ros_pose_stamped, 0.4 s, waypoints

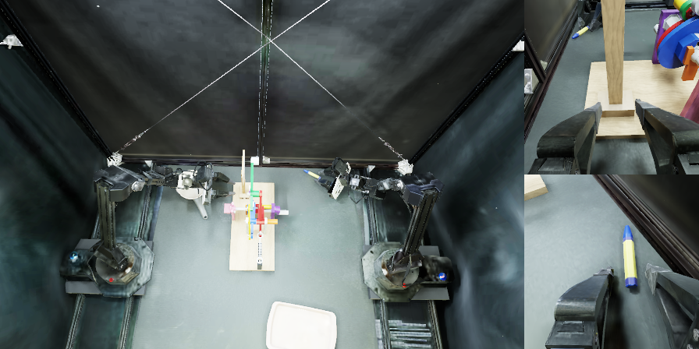R 371 -238 12, 41 76 -50, 88 -48 -1, 30. L 291 101 62, 0 -97 -26, -100 0 0, 33. Camera -218 11 1249, 43 -1 -90, 2 -100 2
right_pose: {position: {x: 0.3710, y: -0.2379, z: 0.0116}, orientation: {x: -0.746, y: -0.441, z: -0.427, w: 0.259}}
right_gripper: {position: 0.0301}
left_pose: {position: {x: 0.2911, y: 0.1012, z: 0.0623}, orientation: {x: 0.562, y: -0.560, z: 0.429, w: 0.432}}
left_gripper: {position: 0.0335}

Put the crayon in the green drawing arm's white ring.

right_pose: {position: {x: 0.3716, y: -0.2374, z: 0.0117}, orientation: {x: -0.745, y: -0.442, z: -0.427, w: 0.258}}
right_gripper: {position: 0.0000}
left_pose: {position: {x: 0.2910, y: 0.1013, z: 0.0621}, orientation: {x: 0.562, y: -0.560, z: 0.430, w: 0.432}}
left_gripper: {position: 0.0333}
